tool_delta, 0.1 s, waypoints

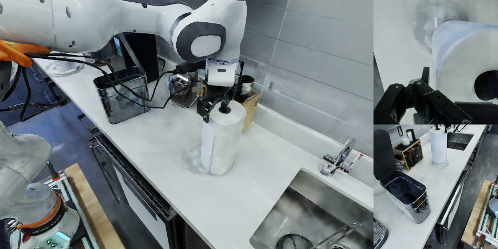R 93 433 515, 1 100 5, 80 -3 60, 75. Camera 698, 0 68 74, 100 0 0

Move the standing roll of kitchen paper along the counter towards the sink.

R493496441502497503507
